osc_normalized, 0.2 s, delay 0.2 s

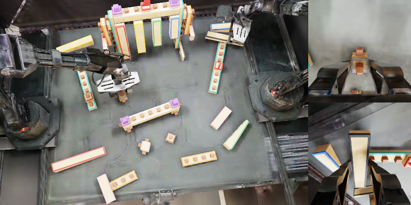R 264 -336 53, 10 24 -97, -93 36 -1, 31. L 75 126 24, -2 1 -100, 17 -99 -1, 31. Camera -273 25 910, 32 -2 -95, -11 -99 -1

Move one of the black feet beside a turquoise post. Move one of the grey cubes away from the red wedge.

[0.000, 0.002, -0.012, 0.004, -0.003, 0.006, 1.00, -0.002, -0.001, 0.005, 0.000, 0.000, 0.000, 1.00]
